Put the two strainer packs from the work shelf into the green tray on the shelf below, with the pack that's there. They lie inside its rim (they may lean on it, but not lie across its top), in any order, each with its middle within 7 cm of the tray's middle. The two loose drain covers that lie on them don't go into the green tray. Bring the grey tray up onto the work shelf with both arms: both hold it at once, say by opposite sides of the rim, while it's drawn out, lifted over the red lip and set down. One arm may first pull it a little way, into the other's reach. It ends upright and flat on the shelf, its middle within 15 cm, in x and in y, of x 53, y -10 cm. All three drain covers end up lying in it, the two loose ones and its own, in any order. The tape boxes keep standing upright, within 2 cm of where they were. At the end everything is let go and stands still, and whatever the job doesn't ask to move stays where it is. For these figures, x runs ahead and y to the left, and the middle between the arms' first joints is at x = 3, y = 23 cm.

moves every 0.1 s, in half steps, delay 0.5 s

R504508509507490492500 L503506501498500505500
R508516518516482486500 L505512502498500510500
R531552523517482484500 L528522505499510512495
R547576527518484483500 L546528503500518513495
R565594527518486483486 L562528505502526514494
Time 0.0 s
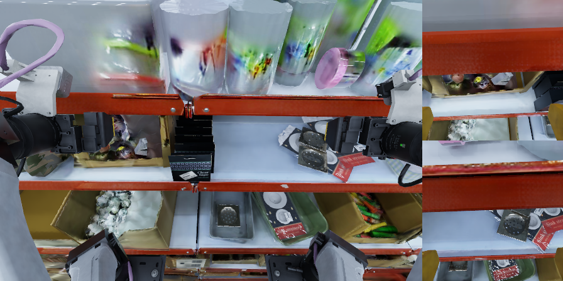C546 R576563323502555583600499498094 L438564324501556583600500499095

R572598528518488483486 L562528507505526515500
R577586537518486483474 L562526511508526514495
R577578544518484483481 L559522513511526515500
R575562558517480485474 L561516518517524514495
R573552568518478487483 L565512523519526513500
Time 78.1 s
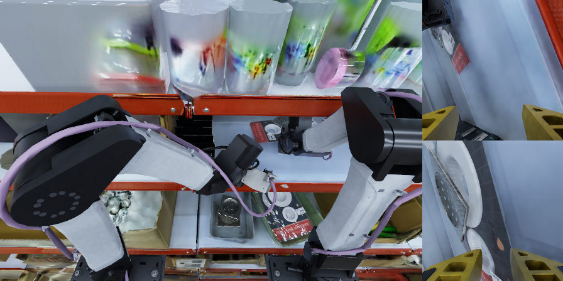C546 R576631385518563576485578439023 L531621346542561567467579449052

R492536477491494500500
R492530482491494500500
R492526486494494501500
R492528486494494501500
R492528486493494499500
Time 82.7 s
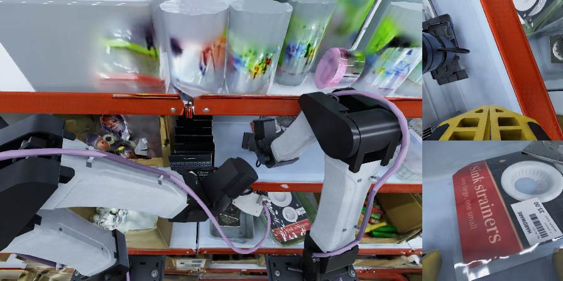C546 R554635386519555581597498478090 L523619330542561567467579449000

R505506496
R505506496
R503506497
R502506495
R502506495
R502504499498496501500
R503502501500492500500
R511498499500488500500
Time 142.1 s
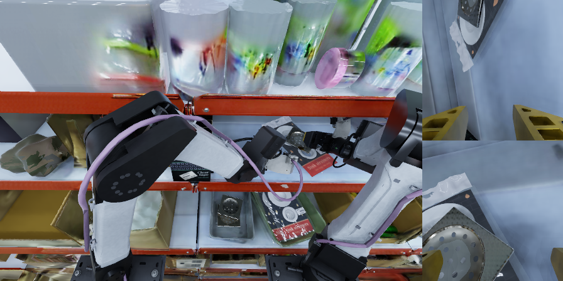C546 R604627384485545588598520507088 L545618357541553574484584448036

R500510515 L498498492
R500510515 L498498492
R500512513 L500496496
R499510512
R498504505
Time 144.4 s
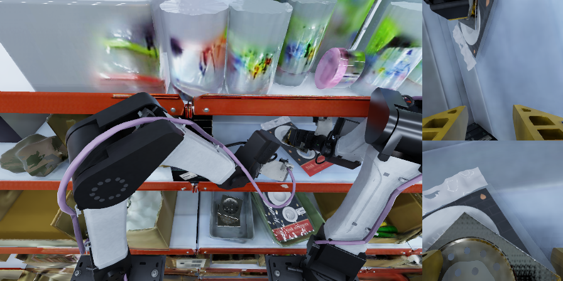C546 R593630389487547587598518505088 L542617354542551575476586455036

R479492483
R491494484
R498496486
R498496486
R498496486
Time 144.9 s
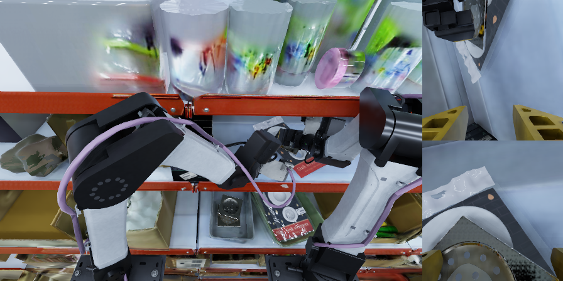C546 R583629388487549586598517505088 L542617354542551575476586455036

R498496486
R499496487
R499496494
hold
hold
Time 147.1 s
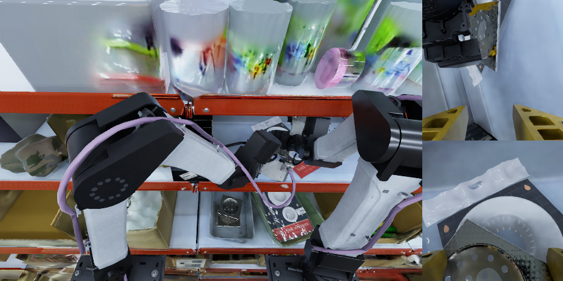C546 R571628384486552584599515507081 L542617354542551575476586455036

R500504500
R500504500
R500504500
R500504500
R499504498
R519502502498500501500
R537502505
R536504506
R524506509
R504504509
R498500510500492500500
R479496507502494499500
R459494506502494499500
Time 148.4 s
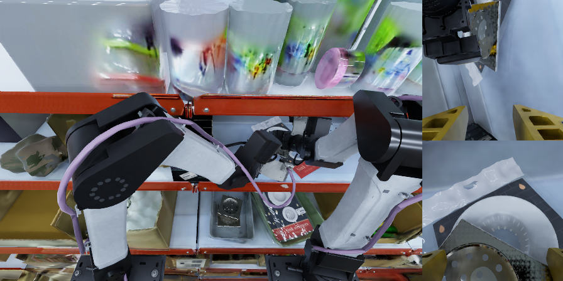C546 R573628384488553584599516504081 L542617354542551575476586455036

R462494504
R479494503
R498494501
R503494501
R503494501
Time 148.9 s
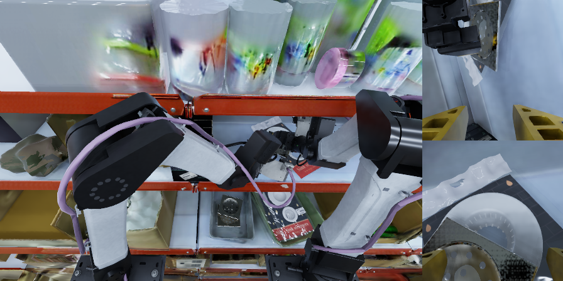C546 R574629384488554583599517504081 L542617354542551575476586455036

R501492502
R501492502
R501494502
R501494502
R501494502
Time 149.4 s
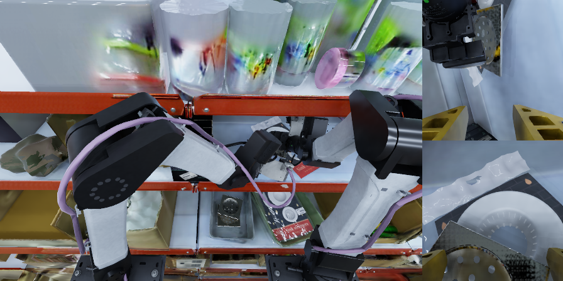C546 R570629384486554583598517506081 L542617354542551575476586455036

R501494502
R501494502
R501494502
R501496502
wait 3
R529500491498500501500
R558500482496502502500
R594504466492500497474
R612512455489494494474
R582518462485484487462 L503506505498496501500
R547518478484476483475 L503512512499492503500
R518516492485472483466 L515516519498488505505
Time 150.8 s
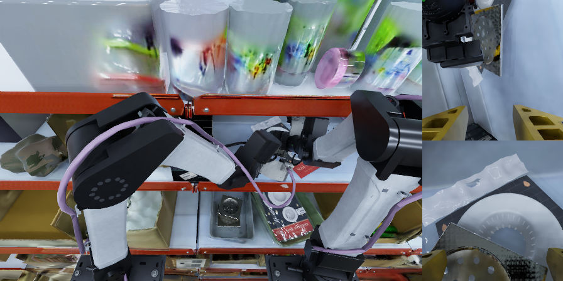C546 R572628384487553584598517505081 L542617354542551575476586455036

R513520494487472482479 L528520531499486507505
R512528492487476486479 L541524536501486506507
R512536492486480489489 L542528534501488506500
R502540495489484494500 L537526527501490506500
R496540495490488498500 L532520523502492504500
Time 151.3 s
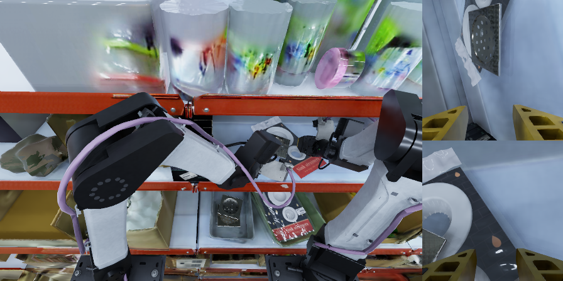C546 R592629378493558581599511501027 L542618354541552575476585454037

R493532494492490502500 L520514515502494504500
R494526496493492503500 L513512509
R495522498495494504500 L507514506
R495522498495494504500 L507514506
R495520498495494504500 L507514506
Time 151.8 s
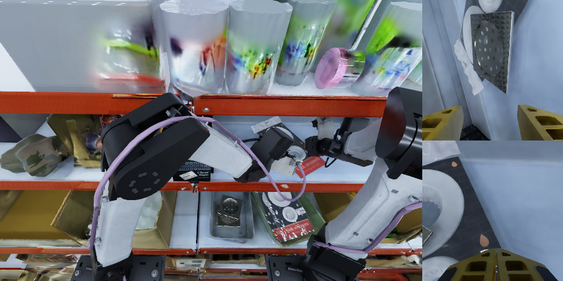C546 R595630378491562578599501511000 L549620360536553577477585452044

R495520498495494504500 L507514506
R497516499495496504500 L506512504
R497514497 L503506503
R497512493
R497510493
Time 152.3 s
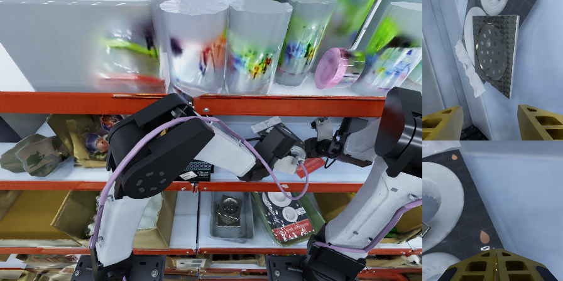C546 R595632378490563577599500512000 L551620361535552578478585453044

R497510493
R497510493
R497508495
R499508494
R499506494
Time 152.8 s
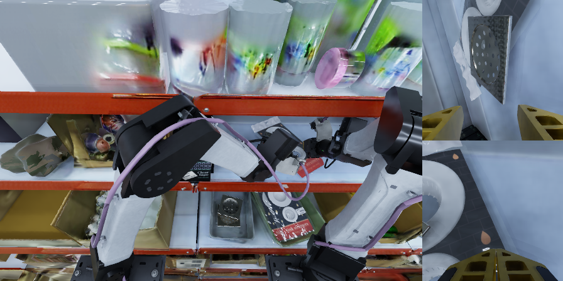C546 R595633379488563577599501515000 L551622362533553578477585453044

R499506494
R498506496
R498506496
R500506496
R498506496
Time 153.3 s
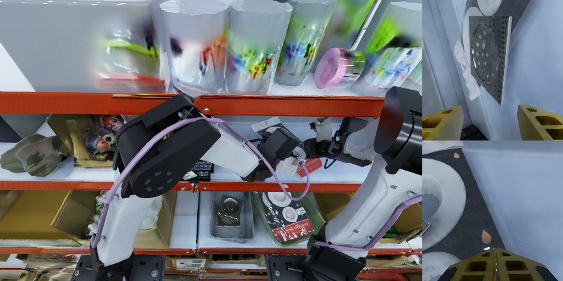C546 R594633378488563576599502515000 L551622362533553578477585453044

R498506496
R498506496
R498506496
R498506496
R498504496
R500504496
R498504496 L499514503495500503500
R500504496 L500528504489500505500
R498504496 L505536515489498505500
R498504496 L509538524488498503500
R498504496 L509538529491498504500
R498504496 L503534531493498503500
R498504496 L499528531495498503500
R500504496 L498522529495500503500
R500504496 L503514530
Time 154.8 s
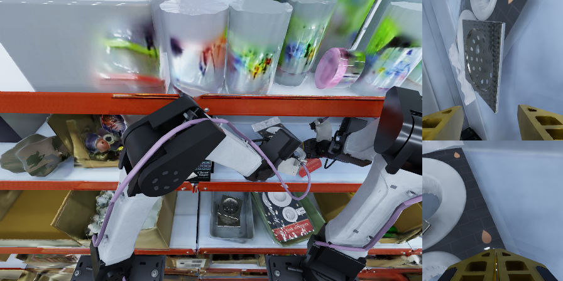C546 R594633378487564576599502515000 L553625362533555577476583450044

R499504498 L503508531
R499504498 L505504531
R501504497 L503504531
L502504528499502503500
L499506522
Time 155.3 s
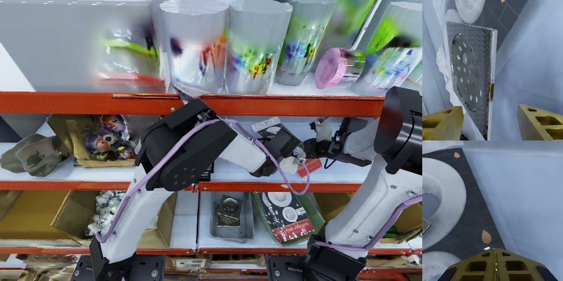C546 R594633378487564576599502515000 L555630368531558575476581447044

L504478522516500492491
L511448528534498482491
L503452516538498482477
L490470502536498488482
L480486496526498495480
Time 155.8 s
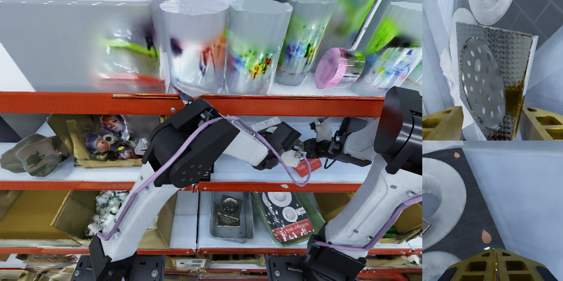C546 R594633378487564576599502515000 L558630373531558576477582447044

L485486491521500497489
L492476493514500498487
L492476493511500499490
L490460492510498498491
L486444489509498496492
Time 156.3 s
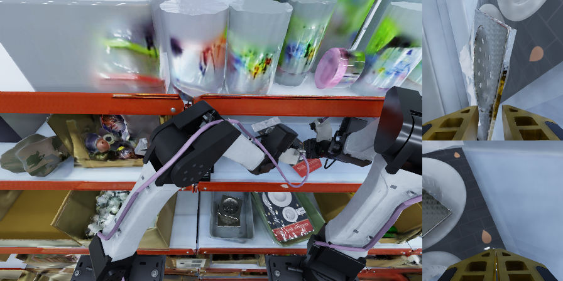C546 R594633378487564576599502515000 L558627376534545583483589458016

L480432472508498494492
L477420454510498493492
L478424446508500494492
L482436447508502494492
L485452467506500493492
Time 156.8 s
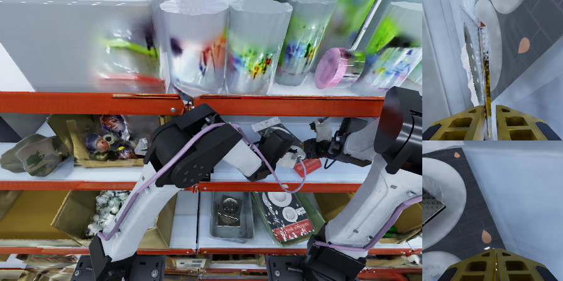C546 R594633378487564576599502515000 L557627375533541585482591463009

L484464485504498494492
L488464497506496493492
L488462499506496493492
L488464499506496493492
L490464498506498493492
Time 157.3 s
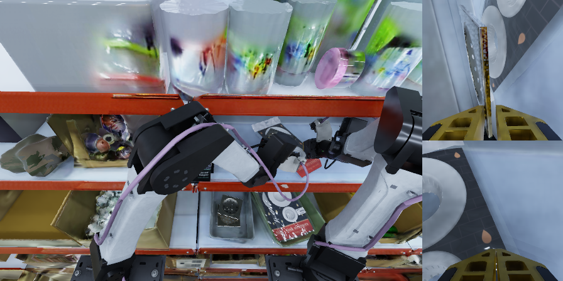C546 R594633378487564576599502515000 L554621366535540585481592465009

L493466499506498493492
L498472501504498494492
L501484502
hold
hold
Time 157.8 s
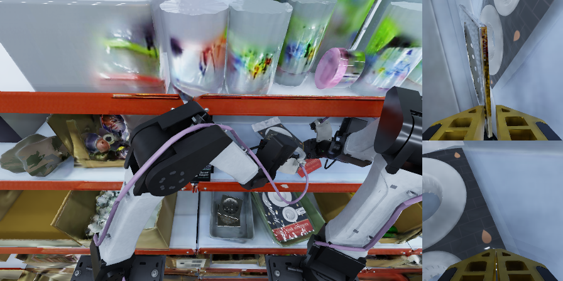C546 R594633378487563576599502515000 L553621365534540585481592465009

hold
L491508480493500499492
L481512463484498499492
L469504428477500497492
L466494406472502497492
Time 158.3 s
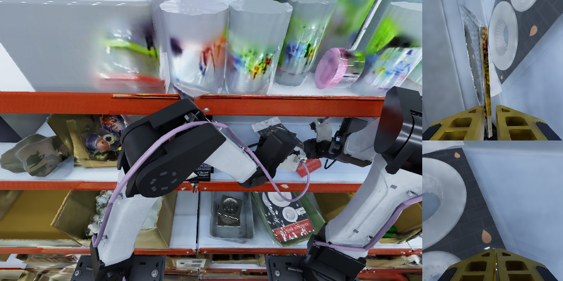C546 R594633378487563576599502515000 L552617365534537586484593466009

L459488387469504494492
L454490380467504495492
L447500370463504495492
L442510364461504496492
L439522357454506497492
L435530354452506496492
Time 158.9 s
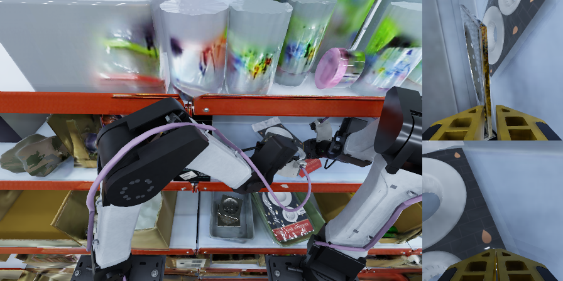C546 R594633378487563576599502515000 L548614354536543583487590459009

L438550365448502497492
L441568375445500499492
L450602415450492510492
L455626446455488516492
L465646490467482524492
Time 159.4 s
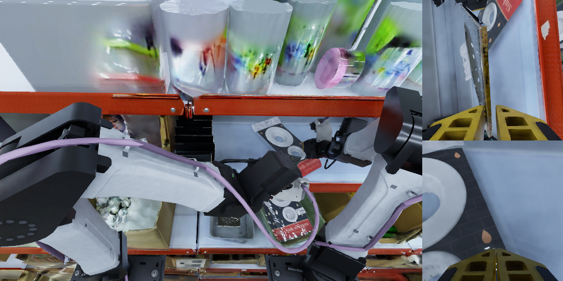C546 R594633378487563576599502515000 L540607328545553572494582443009

L470662516474478530492
L474664540486478531492
L477656561495476527492
L479646569502480523492
L481638573508482523492
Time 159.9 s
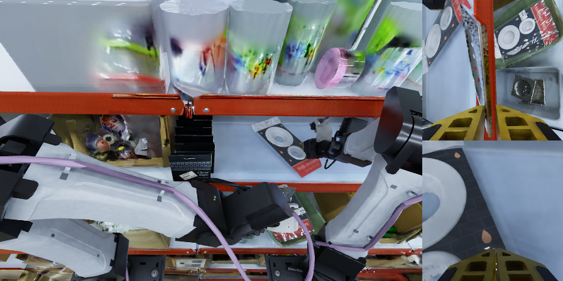C546 R594633378487563576599502515000 L533617310547567557499565424009

L483628574514484520492
L489618576517488518492
L490608575518490516492
L487604572518492516492
L480604566516494517492
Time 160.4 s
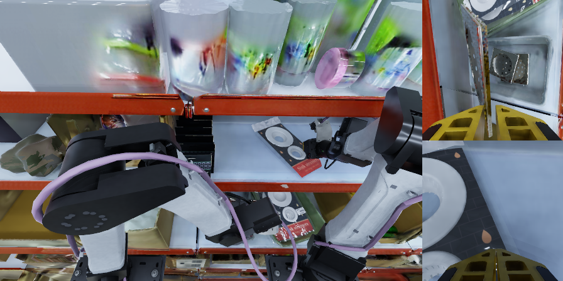C546 R594633378487563576599502515000 L527648317525579556498558419009

L475604560515496517492
L469600547511498519492
L467596537507498519492
L472584530503500516492
L475576527502500514492
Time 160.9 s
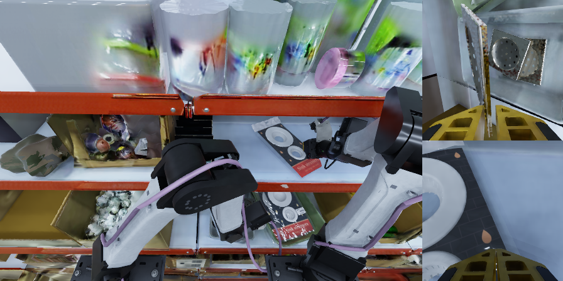C546 R594633378487563576599502515000 L525671330512576564500564423009

L473568523500500513492
L471566518498500514492
L466562513496500515492
L466558507496500515492
L465558496491500515509
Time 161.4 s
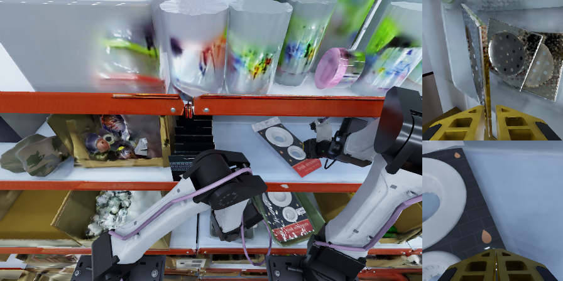C546 R594633378487563576599502515000 L523687338508573568499568427009

L467560486489500514500
L466566478484500514514
L462576471481500515510
L457566463479498516510
L451556456480498518500
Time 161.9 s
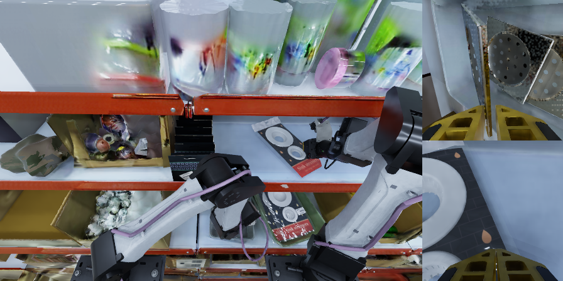C546 R594633378487563576599502515000 L523693343507572569499570428009

L452520452484498518500
L454490448489500518500
L464474450490504518500
L485458467494504511500
L489456476496502506500
